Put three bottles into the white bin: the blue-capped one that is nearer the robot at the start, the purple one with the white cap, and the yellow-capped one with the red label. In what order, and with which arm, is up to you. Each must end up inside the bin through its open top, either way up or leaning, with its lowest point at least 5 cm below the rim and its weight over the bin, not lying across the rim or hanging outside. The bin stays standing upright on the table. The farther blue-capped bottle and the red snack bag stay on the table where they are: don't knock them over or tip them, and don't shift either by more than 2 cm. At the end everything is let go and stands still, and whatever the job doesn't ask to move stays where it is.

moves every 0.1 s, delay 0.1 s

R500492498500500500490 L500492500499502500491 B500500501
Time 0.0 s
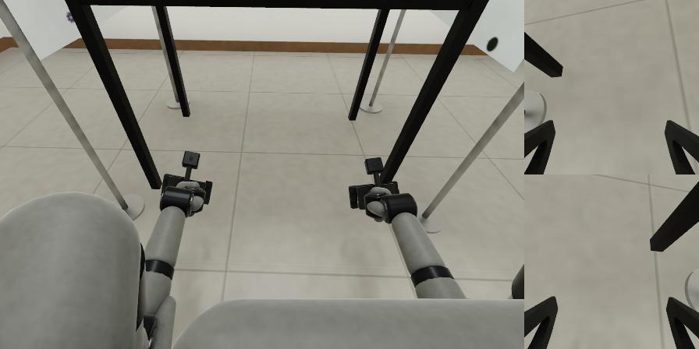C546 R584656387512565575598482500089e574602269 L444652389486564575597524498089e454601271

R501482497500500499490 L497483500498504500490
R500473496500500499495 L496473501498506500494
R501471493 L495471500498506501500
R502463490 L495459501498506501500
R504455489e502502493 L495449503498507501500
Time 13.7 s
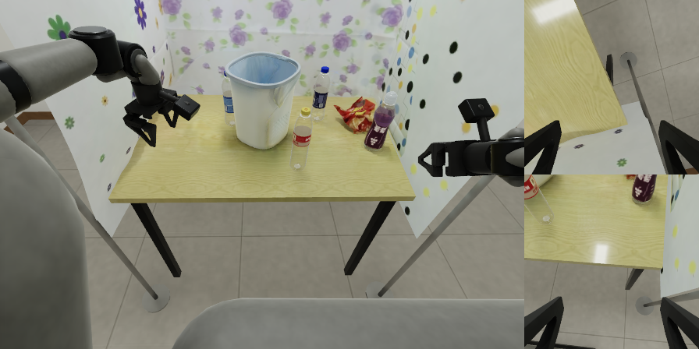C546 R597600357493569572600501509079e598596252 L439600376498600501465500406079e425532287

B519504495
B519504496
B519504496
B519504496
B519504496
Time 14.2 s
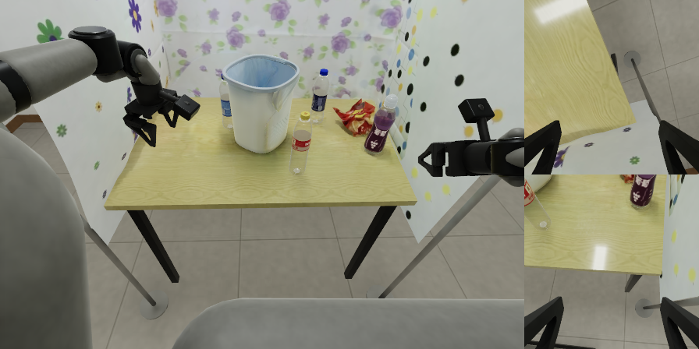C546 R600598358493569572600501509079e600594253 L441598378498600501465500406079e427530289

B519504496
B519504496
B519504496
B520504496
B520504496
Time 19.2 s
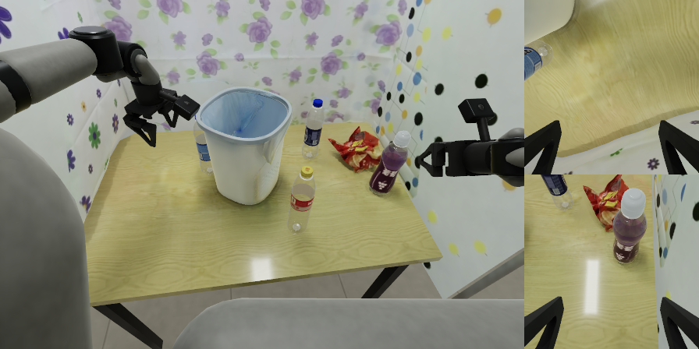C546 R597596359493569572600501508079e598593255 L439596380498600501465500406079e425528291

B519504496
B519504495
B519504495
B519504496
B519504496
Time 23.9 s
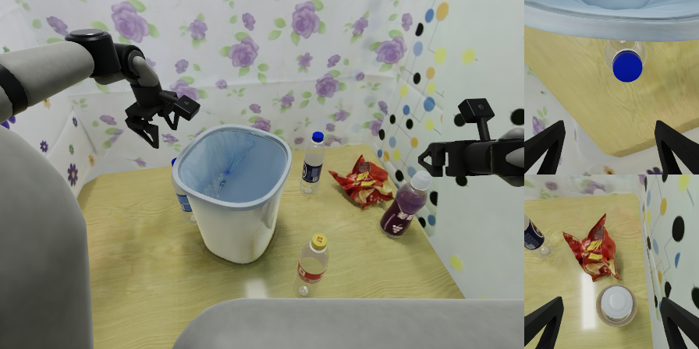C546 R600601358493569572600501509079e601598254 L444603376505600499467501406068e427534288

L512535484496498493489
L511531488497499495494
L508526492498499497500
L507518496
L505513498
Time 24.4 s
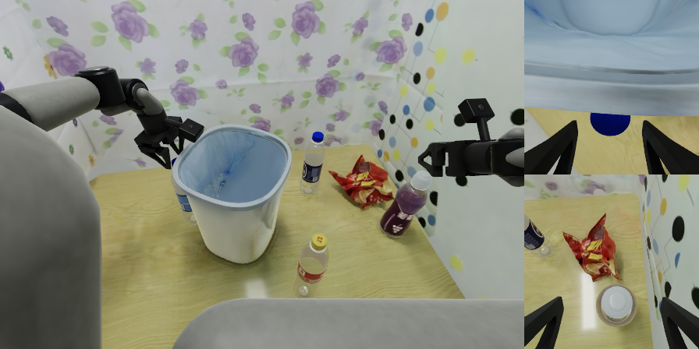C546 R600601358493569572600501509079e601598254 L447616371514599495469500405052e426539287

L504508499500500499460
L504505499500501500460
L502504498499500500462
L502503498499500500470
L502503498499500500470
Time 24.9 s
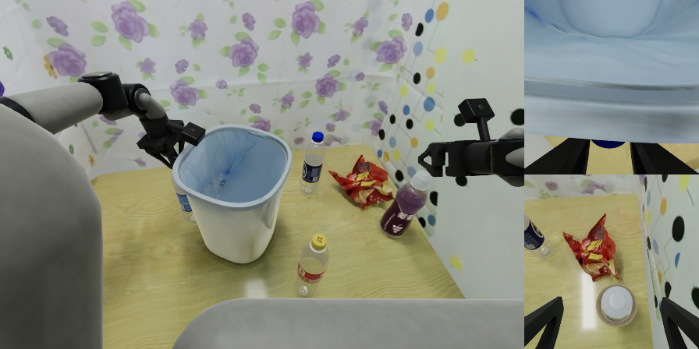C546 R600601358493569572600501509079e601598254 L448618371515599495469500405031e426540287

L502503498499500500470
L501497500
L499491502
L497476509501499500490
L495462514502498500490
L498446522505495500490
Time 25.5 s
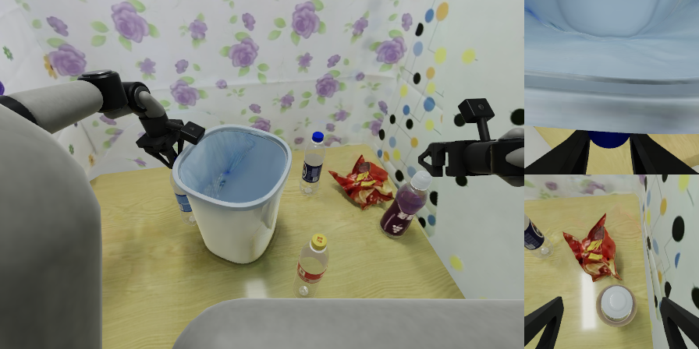C546 R600601358493569572600501509079e601598254 L447616371514599494470498405031e426539288

L502438525506493500490
L507439523506491500490
L512440522507490500490
L517441520507489501490
L520439519508488501490
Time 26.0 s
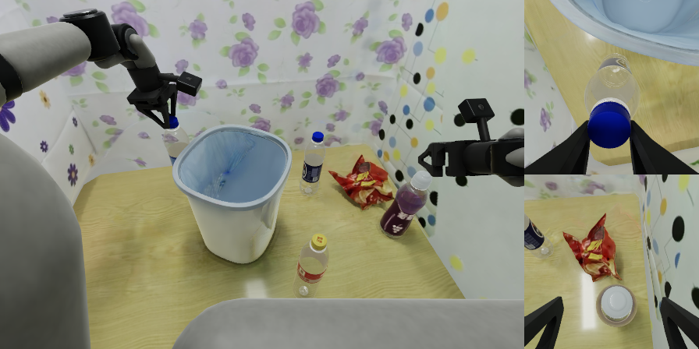C546 R600601358493569572600501509079e601598254 L448591381512599505486506401031e429530289

L524440517508488501490e514470503
L525441515508487501490e517470504
L529442513507487501490
L530442511508486501490
L533444504507487501490
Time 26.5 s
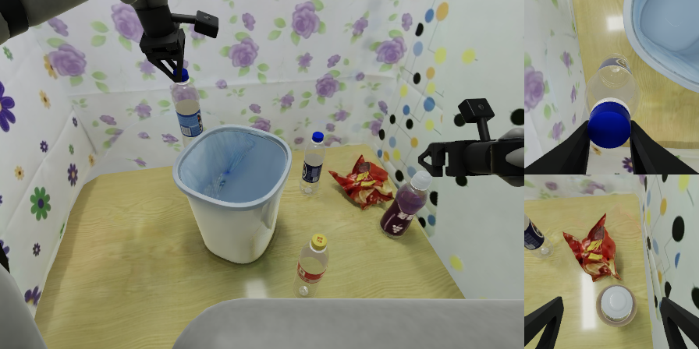C546 R600601358493569572600501509079e601598254 L458566389507598518512517402031e435518291

L535446499505488501490
L536449492504489499490
L538450486504490498490
L533459478502494496490e515469489
L532465473500497494490e510471485
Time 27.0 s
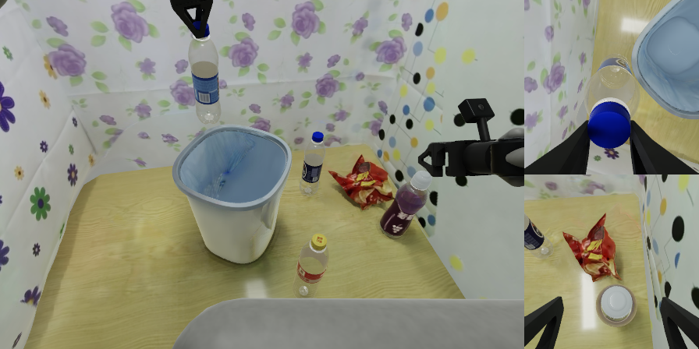C546 R600601358493569572600501509079e601598254 L473544385503597525534522409031e444508292

L519475481501498496490
L509483490501500498490
L505491493
L502492493500500498490
L503492493e501489491
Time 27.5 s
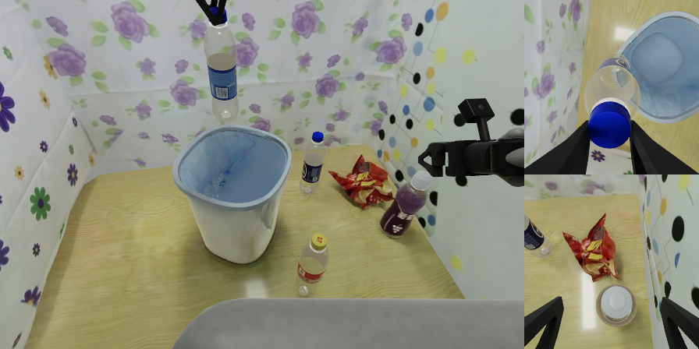C546 R600601358493569572600501509079e601598254 L482538378507597524536520409031e446502288

L503491494500500498490e502488491
L501489498
L501490500
L500493500
L500493500
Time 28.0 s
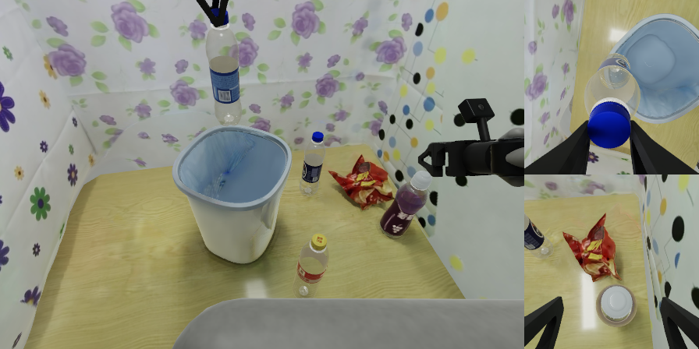C546 R600601358493569572600501509079e601598254 L483537376509597522537517409031e447500286

L500493500
L500493500
L500494500
L500495500
L501496500
L500497500
hold
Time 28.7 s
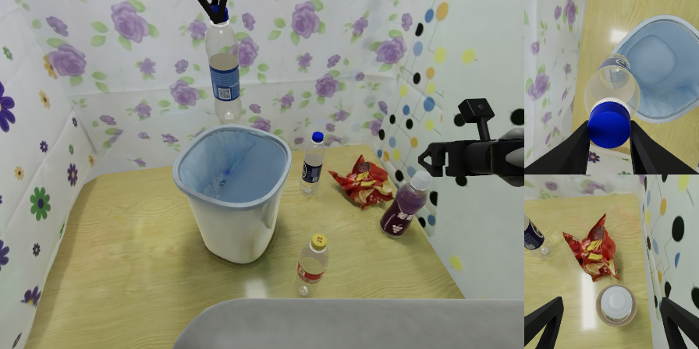C546 R600601358493569572600501509079e601598254 L483536376509597523536518409031e446499286

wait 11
L503504497499499500490
L505510495497499501490
L508523491495499503490
L510533489493498504490
L513528491494500503490
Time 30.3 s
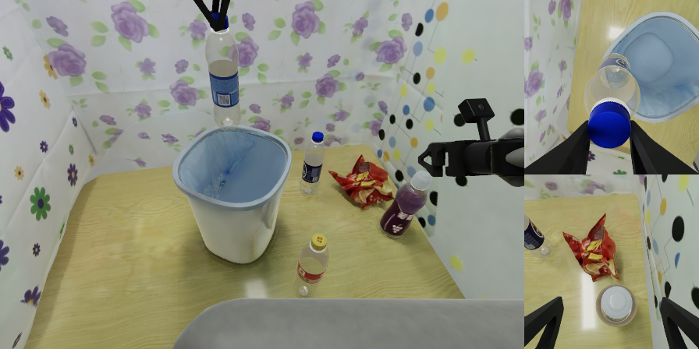C546 R600601358493569572600501509079e601598254 L483540373507598520538516409031e447500286

L510530493494500502490
L507536494495499501490e503506508
L507543493494499501490e502510510
L506529495495500501490
L504527498497500501490
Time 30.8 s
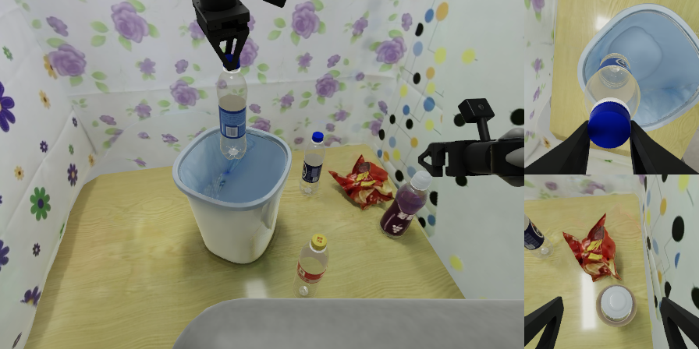C546 R600601358493569572600501509079e601598254 L487555370505599512539509408031e448503289

L503533499498499501490
L504543497496499500490
L504531496496500499490
L503529497
L502532500499500500490
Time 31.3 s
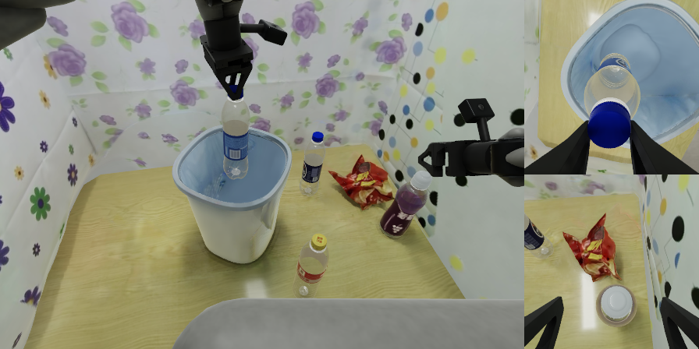C546 R600601358493569572600501509079e601598254 L488569370504599509540507408031e446510293

L501541499497499499490
L500531497497499499490
L502529497
L502531501499500499490
L501540501498499498490
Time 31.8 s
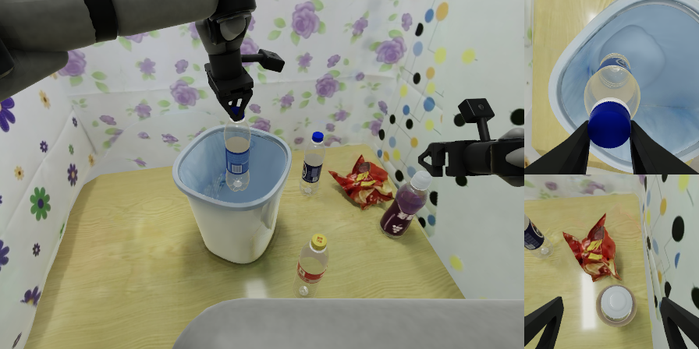C546 R600601358493569572600501509079e601598254 L488583371506599509540506409031e444518296

L501531498
L501529499
L501530503501500498490
L501538502
L499540498e500519504
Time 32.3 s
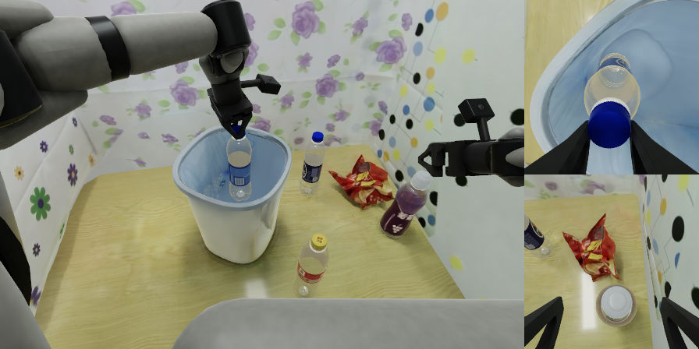C546 R600601358493569572600501509079e601598254 L487597372508599509542505409031e443527299

L499532499498500499490e501514504
L502525499
L503518500
L502515500
L502513501501500499490
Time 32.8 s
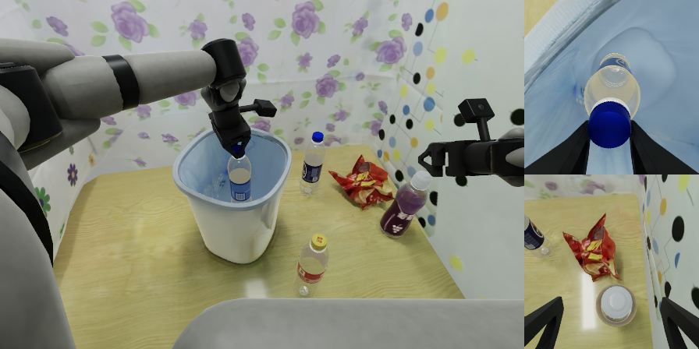C546 R600601358493569572600501509079e601598254 L487610372510599507542503409031e443535300

L502512500
L501512498
L501510499
L501507499
L501508499
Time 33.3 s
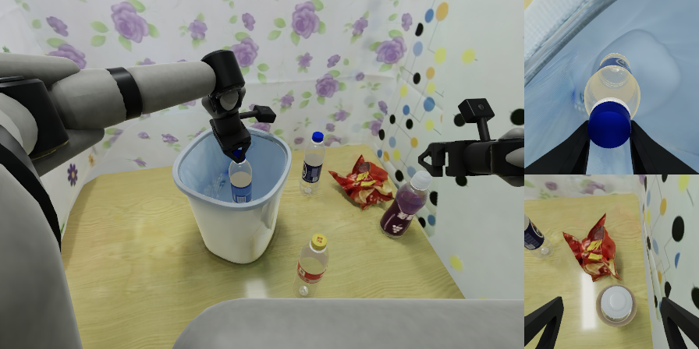C546 R600601358493569572600501509079e601598254 L487614372511599508542503409031e443537300

L502509499
L501509499
L502506499499501500525
L502503500500501500525
L502502499500500500523
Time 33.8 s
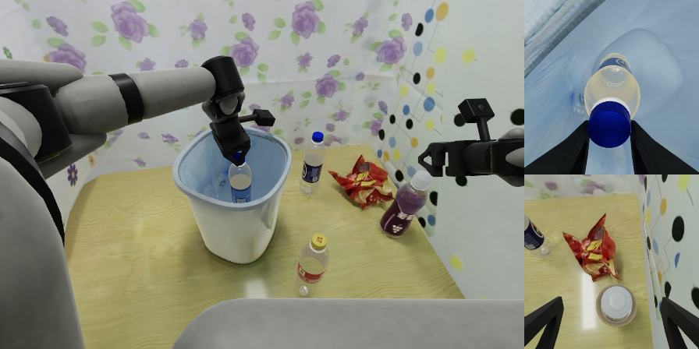C546 R600601358493569572600501509079e601598254 L486617373511599509542503409041e443539300

L502502498499500501505
L501502498
L502502498
hold
hold
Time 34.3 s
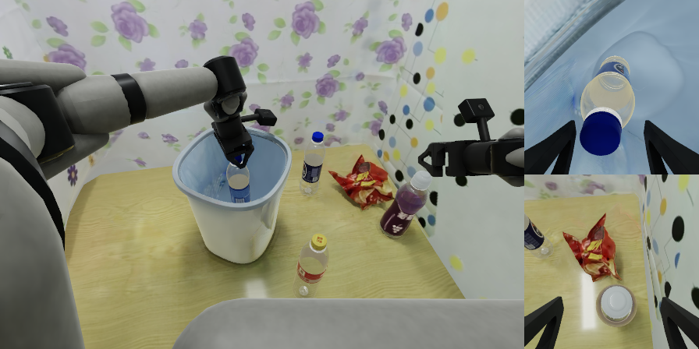C546 R600601358493569572600501509079e601598254 L487617373511599509542504409055e443539301

hold
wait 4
L499492500
L498486500
L491474499500498500500
L487463499501497500500
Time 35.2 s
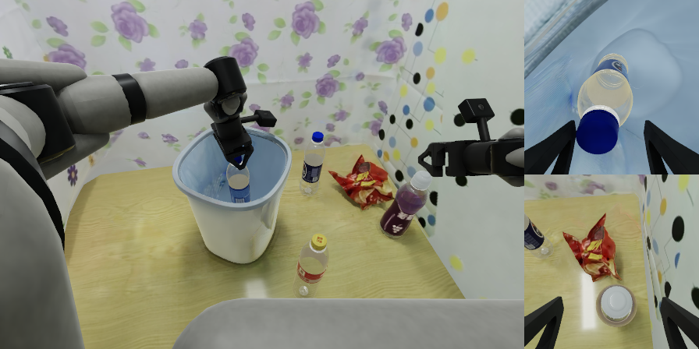C546 R600601358493569572600501509079e601598254 L487616372510599508542503409055e443538300

L486467500501497500500
Re506494498 L482471500500495500500
Re507493498 L477471498500493499500
L472467498500492500500
L480475500501495500500
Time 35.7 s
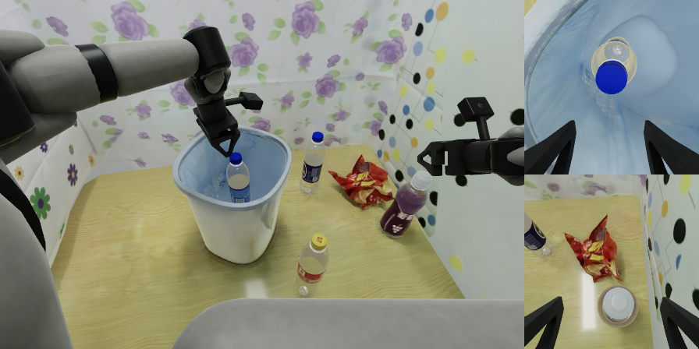C546 R599601359492569572600501510079e603597253 L478604371508599507550502413055e439531297

R501502500 L481478499501495500500
R501505500 L476478497500493500500
R500507499 L467474497499490500500
R500504499 L478478500500494500500
R500510501e508493492 L477481500501494500510
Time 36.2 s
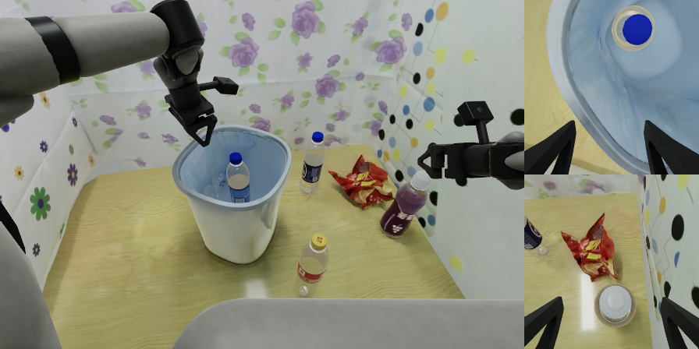C546 R600603358493569572600500509079e603597252 L466596370506600507559502419055e435525292

R501516502500499500500e510492489 L472481498500492500510
R502522500 L464479496499489500506
R501513500 L476482499500493500500
R499512502500499500494 L477483499501493500508
R498513505501499500494 L471483498500492500508
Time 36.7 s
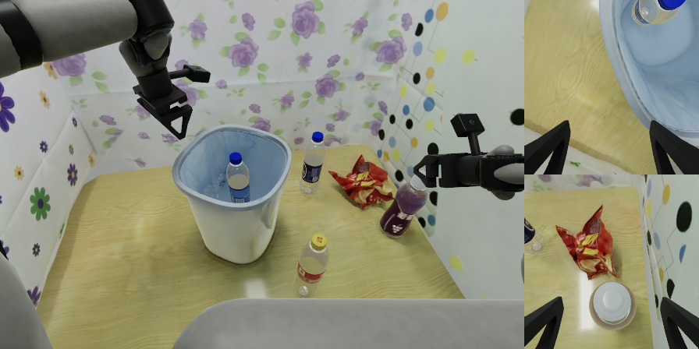C546 R601610359493568573600500509078e605595248 L453590368504600506569502427066e432521288

R499519503 L463480497499489500500
R499512502 L474483499501493500500
R499508502 L476485498501493500505
R499508504 L471486497500492500505e501488494
R499510504 L466484496499490500500e502486494
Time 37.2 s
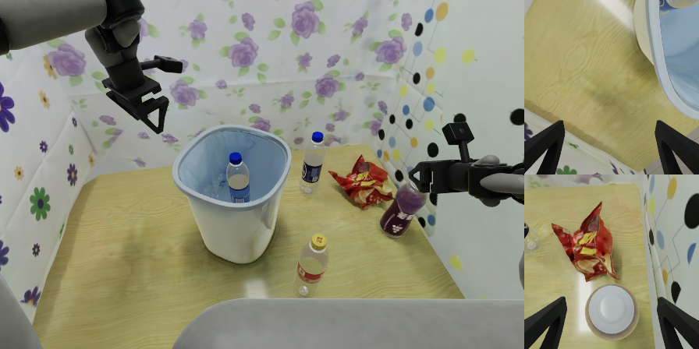C546 R601617361493568573600500510074e605595247 L440586367503600505578501437074e431518286

R499508503 L468482497500491500500
R498505503 L473483499500492500500
R499502502500499500460 L482488499501495500500
R499499501500499500460 L494493501
R500497501500500500460e498501501 L503495501
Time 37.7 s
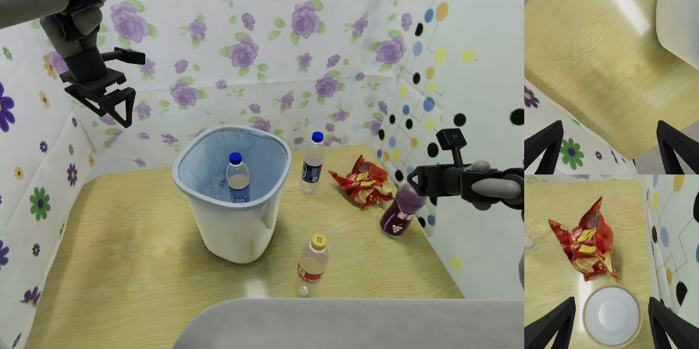C546 R601621362493569572599500510049e605595247 L426581365502600504586500449076e432515284

R500497501500500500460e497501501 L503495501
R499499500500500501461 L502495501
R499498500500500501461 L501495501
R499491500 L501495501
R499484500 L501495501
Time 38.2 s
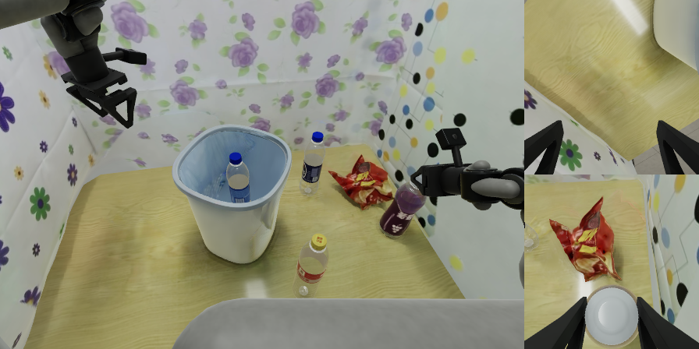C546 R601620362492569572599500511040e605596248 L427581365502600503586500449076e432515284

R499471501 L501496501
R497459504502498500490 L500497501
R497463504503498500490 L500498501
R495466504503498500490 L500498501
R491465502502496501490 L500498500
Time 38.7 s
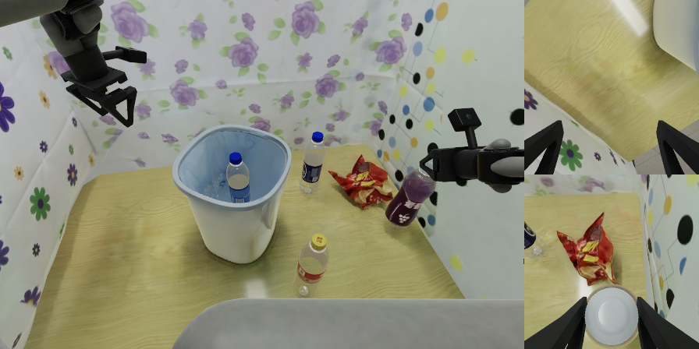C546 R601608362491568573599500512040e606594252 L427581365503600504586500449076e432514284

R491458504503496502490 L500498500
R495470504503497501490 Le504494501
R490472504504496501490 Le504494501
R487469502503494502490 L498498500
R484460504504493502490e511482511
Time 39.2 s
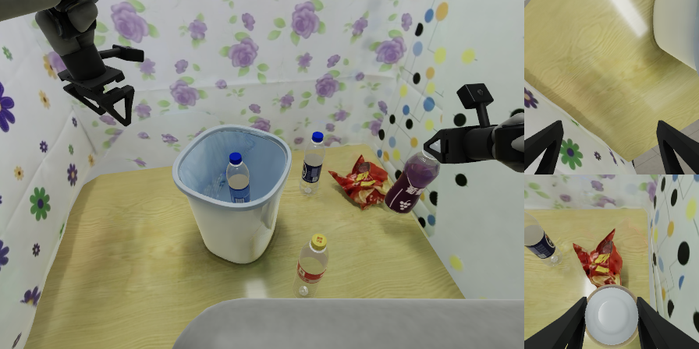C546 R597594363485566574598502518040e607591256 L426580365503600505586500449076e432513283

R491470504504496501490e511483506
R491474504504496500490
R487471504504494502490
R481463505505491503490
R488473503504494501490e510483504
